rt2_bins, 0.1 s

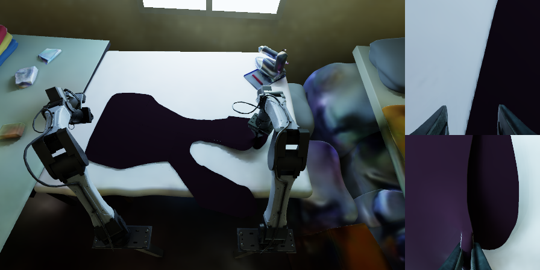R 429 -272 64, 1 0 -100, -57 -82 -1, 9. L 490 514 88, 52 5 -85, 13 -99 2, 42. Camera -107 -39 917, 52 2 -85, 2 -100 0

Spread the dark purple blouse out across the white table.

0 128 129 139 130 123 123 255 115 128 139 129 129 142 140
